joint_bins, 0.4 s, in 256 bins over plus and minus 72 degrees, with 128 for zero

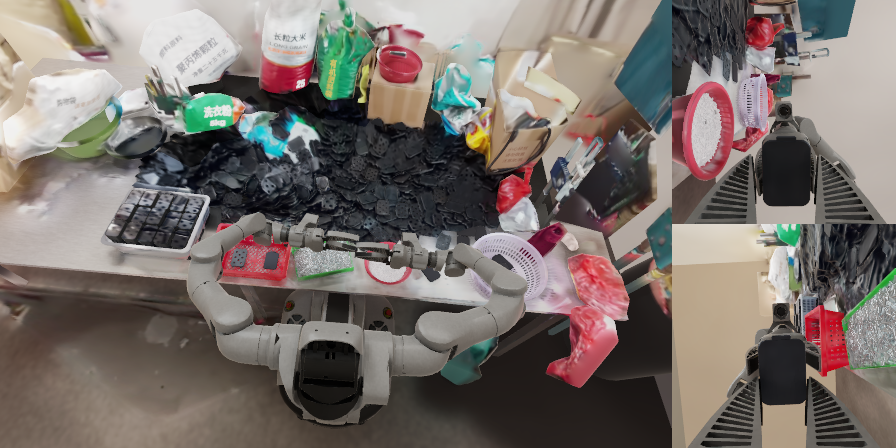R joints -12 -65 -111 -81 122 -50 63, 427 -69 213, 7 100 0, -5 1 -100, 52. L joints 20 45 95 -67 -120 56 -57, 454 -49 212, -8 -100 -1, -1 -1 100, 70. Camera -196 -19 1346, 54 3 -84, 7 -100 1

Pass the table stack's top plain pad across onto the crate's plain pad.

128 128 128 128 128 128 128 101 128 128 128 128 128 128 128 153
